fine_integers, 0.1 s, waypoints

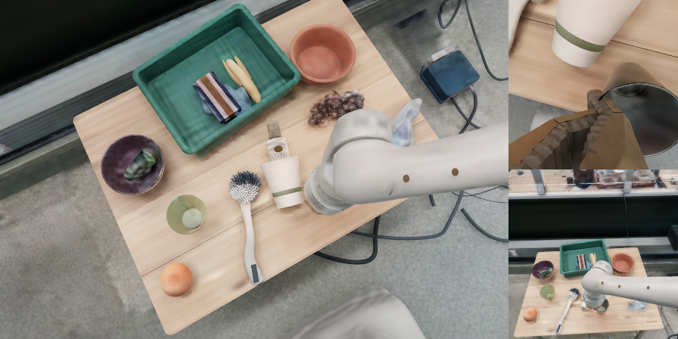R 409 -36 113, -4 14 -99, 25 -96 -14, 3. Camera 361 149 860, 22 -12 -97, -46 -89 0
40851,-3599,11322,-29779,-3745,274,341

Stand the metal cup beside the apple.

41037,-2472,14666,-29745,-3673,294,44
